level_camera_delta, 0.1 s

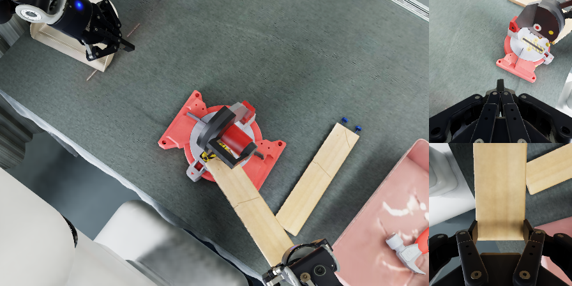R 148 986 48, -6 99 9, 85 0 52, 61. L -173 852 460, 61 79 -6, -9 0 -100, 0. Camera 1102, 0 96 29, 100 0 0

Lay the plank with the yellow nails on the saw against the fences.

R493505525501485501459 L500500500
